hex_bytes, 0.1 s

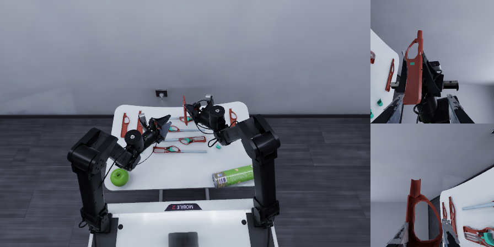R 1 841 567, -72 20 66, 25 97 -2, 36. L -77 808 477, 68 3 73, -1 -100 5, 47. Camera 996, -1 87 50, 100 1 0

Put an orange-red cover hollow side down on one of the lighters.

7D37D38188457FC843B718008008008008008007A0
